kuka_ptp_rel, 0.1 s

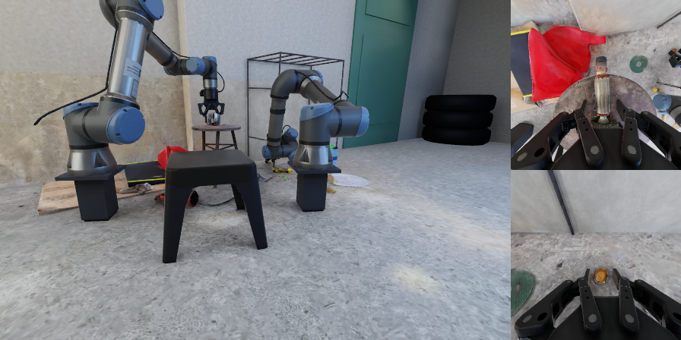R joints -81 -156 -98 28 103 -14, 752 -355 18, 64 33 -70, 46 -89 0, 48. L joints -117 -111 -93 -66 90 -44, 483 7 309, 0 0 -100, 29 -96 0, 60. Camera -930 -75 416, 96 -10 -26, -11 -99 0

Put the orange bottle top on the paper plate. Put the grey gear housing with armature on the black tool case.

R: PTP_REL {A1 0.00, A2 -0.05, A3 0.05, A4 -0.07, A5 0.01, A6 -0.02}
R: GRIP(43.8)
L: PTP_REL {A1 -0.01, A2 0.05, A3 0.03, A4 -0.01, A5 0.01, A6 -0.03}
L: GRIP(56.4)
